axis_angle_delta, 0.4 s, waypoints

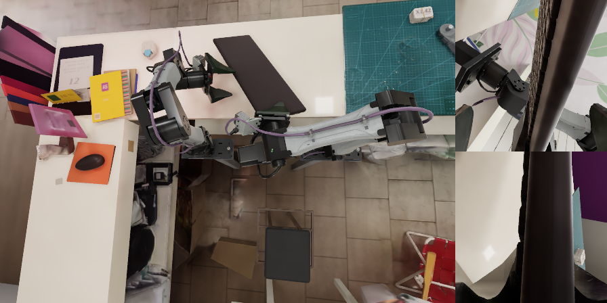R 110 -35 151, 87 14 -47, 49 -21 85, 21. L 215 128 119, 25 -87 -42, 54 -23 81, 87. Camera -123 5 856, 13 16 -98, 3 -99 -16

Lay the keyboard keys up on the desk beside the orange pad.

right position: 0.0 0.0 -0.1; rotation: 0.91 -0.38 -0.16 0.6; gripper: 0.0
left position: 2.5 -2.1 -0.8; rotation: 0.04 -0.88 0.48 4.6; gripper: 8.7
